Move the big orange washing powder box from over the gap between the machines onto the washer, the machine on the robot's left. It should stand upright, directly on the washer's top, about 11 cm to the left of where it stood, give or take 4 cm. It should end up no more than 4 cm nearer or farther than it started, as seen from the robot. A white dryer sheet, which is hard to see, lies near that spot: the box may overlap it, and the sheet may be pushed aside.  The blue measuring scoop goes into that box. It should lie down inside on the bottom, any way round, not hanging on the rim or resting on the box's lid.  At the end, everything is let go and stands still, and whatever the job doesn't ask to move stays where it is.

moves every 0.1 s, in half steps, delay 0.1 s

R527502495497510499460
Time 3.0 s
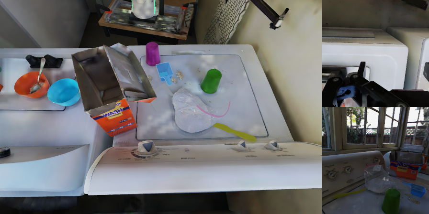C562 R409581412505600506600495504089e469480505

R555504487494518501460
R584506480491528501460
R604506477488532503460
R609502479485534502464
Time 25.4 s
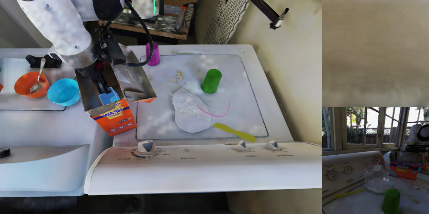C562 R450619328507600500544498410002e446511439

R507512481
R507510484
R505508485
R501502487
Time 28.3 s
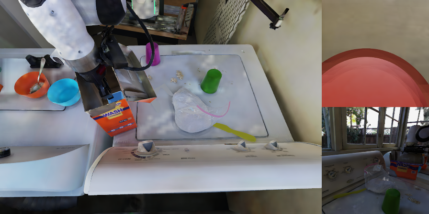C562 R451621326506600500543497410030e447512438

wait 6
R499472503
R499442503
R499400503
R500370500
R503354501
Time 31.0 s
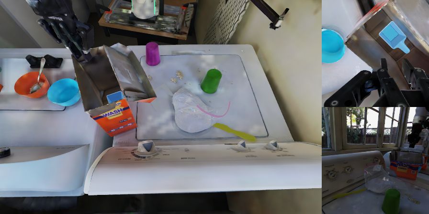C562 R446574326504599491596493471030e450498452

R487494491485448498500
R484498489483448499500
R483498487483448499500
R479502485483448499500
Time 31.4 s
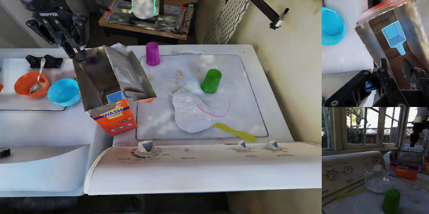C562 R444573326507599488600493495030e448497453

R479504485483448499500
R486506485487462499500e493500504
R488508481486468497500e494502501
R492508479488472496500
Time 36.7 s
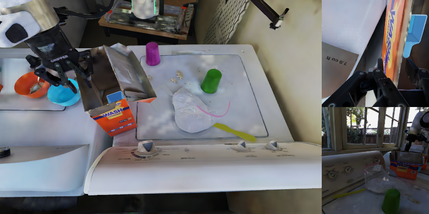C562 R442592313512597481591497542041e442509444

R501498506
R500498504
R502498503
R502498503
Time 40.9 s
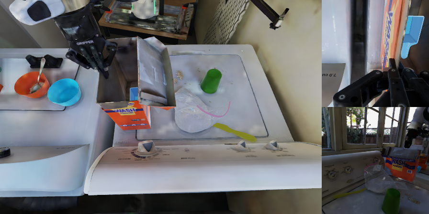C562 R461585319513597482599488507004e450500449

R537500495495516496496
R531504493496510500496
R527506490494506501496
R521500489494504501496
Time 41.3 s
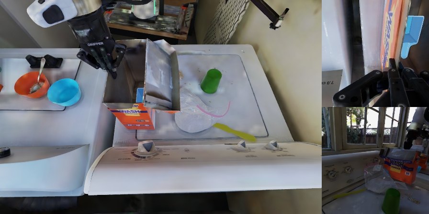C562 R465588321513597482599487499004e451499449

R515498486493504504496
R509496485493504504496
R508498483493502507496
R510500482493502507496
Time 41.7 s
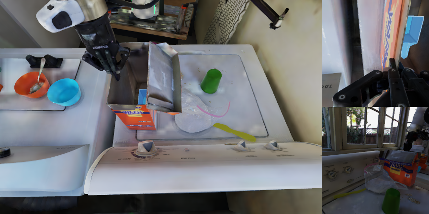C562 R466591321512598482599487499004e452499449

R510502482493502507496
R513498483493502504496
R511498484494502501496
R511496484494502501496
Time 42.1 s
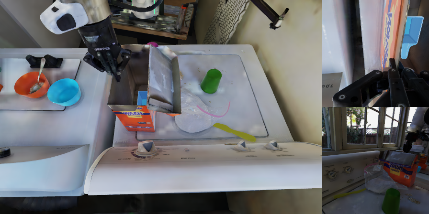C562 R466592321510598481599490499004e453499449

R509496485494502501496e514498496
R509496485494502501496
R511496484494502501496
R511496488
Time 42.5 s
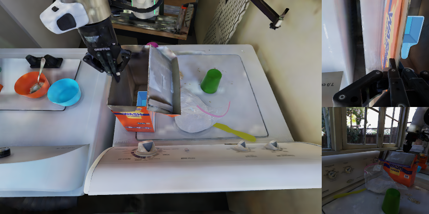C562 R466592320509598480600491499004e453499449

R511496491
R509498492
R508498495
R508498497
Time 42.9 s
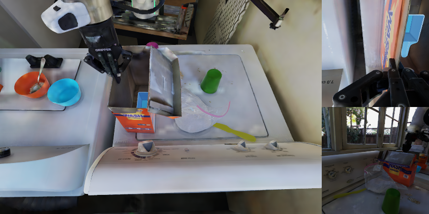C562 R467591319508597479600491498004e454499449

R506498499
R504498500
hold
hold
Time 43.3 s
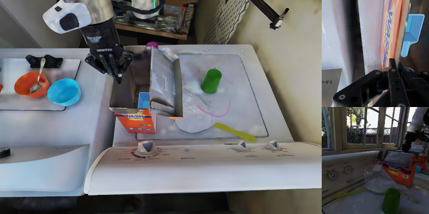C562 R468592319509597478600491498004e454499448

hold
hold
R498498501502500499540
R498498501502500499540
R498498501500500500539
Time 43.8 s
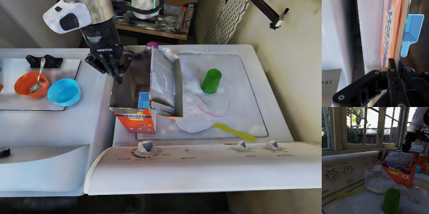C562 R468592319509597479599490498012e454499448

R497498499500500500529
R497498499500500500519
R497498499500500500509
hold
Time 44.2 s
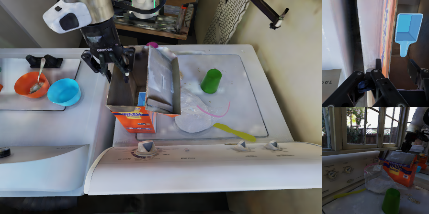C562 R468591319509597478599490498046e454499449

hold
hold
hold
hold
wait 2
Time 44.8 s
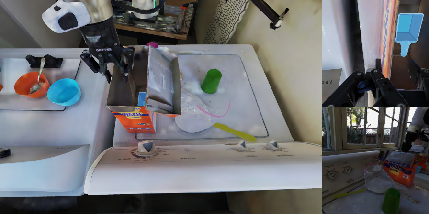C562 R468591319509597478599490498046e454498449

R499480506
R497460511
R495428518
R493404526
R493390530
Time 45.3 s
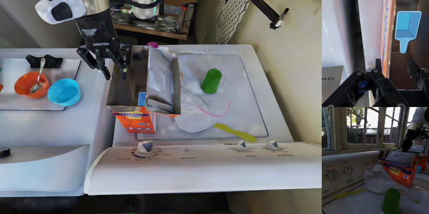C562 R467584320509597477599490497046e455496452

R492386533
R494402532
R494418528
R496452519
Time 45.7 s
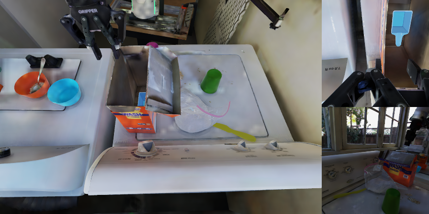C562 R466569323509597477599490497046e458492456

R499478513
R500498507
R500506504
R500506504
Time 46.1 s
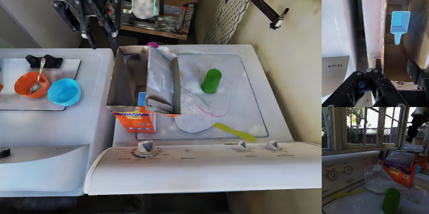C562 R465564324508597477600491497046e459491459

R500506504
R499504503
hold
R502504499
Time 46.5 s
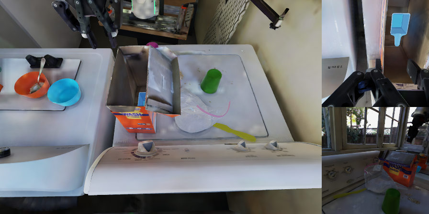C562 R465564325509597478600491498046e459491459

R503504498
R502504496
hold
hold
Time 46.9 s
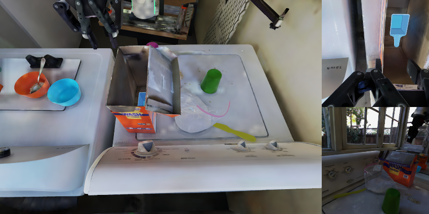C562 R465564325509597479599490498046e459491459

hold
R499496498
R499496498
R499496498
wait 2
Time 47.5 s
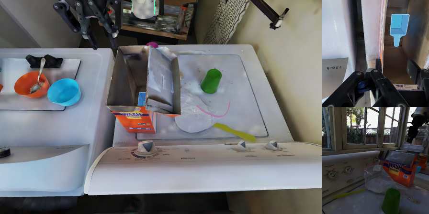C562 R465564325509597479599490498046e459491459

hold
hold
hold
hold
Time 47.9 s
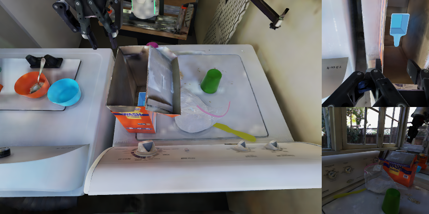C562 R465564325509597478599490498046e459491459

hold
hold
hold
hold
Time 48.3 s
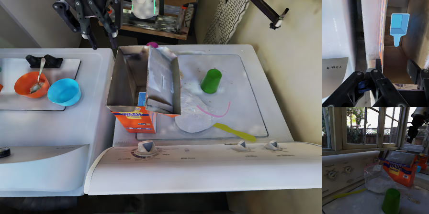C562 R465564325509597478599490498046e459491459

hold
hold
hold
hold
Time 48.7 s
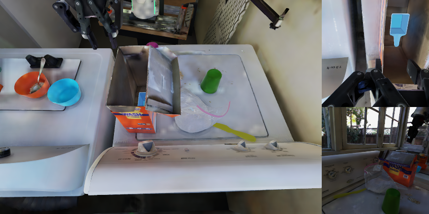C562 R465564325509597478599490498046e459491459

done
